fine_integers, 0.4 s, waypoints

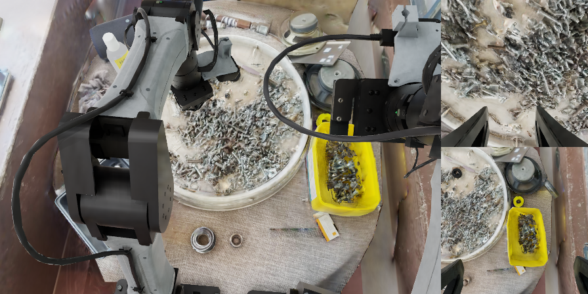R 271 -170 317, 47 0 -88, 1 -100 1, 98. L 394 111 104, 7 0 -100, -85 -53 -6, 44. Camera 58 1 718, 35 6 -93, 8 -100 -4
27100,-17028,31699,30437,171,7619,9820,39391,11138,10448,-27135,15058,-1002,4384

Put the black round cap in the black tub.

27108,-17012,31716,30438,180,7636,9820,49278,3676,9710,-26925,15367,-1588,4447
